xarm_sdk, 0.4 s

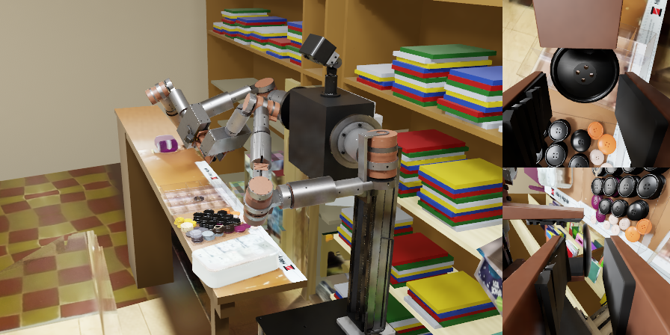R 395 -25 215, -24 73 -64, 21 -61 -76, 19. L 381 12 200, 21 -60 -77, -94 -33 0, 36. Camera 854 1680 797, -32 -88 -34, -94 34 0
right.set_servo_cartesian([395.4, -24.8, 214.9, -130.1, -0.2, 18.6])
right.set_gripper_position(229)
left.set_servo_cartesian([380.7, 12.3, 200.0, 180.0, -39.7, -70.5])
left.set_gripper_position(428)

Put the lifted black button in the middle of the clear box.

right.set_servo_cartesian([393.5, -19.9, 211.2, -130.1, -0.2, 18.6])
right.set_gripper_position(11)
left.set_servo_cartesian([380.8, 12.3, 199.9, 179.9, -39.7, -70.5])
left.set_gripper_position(362)
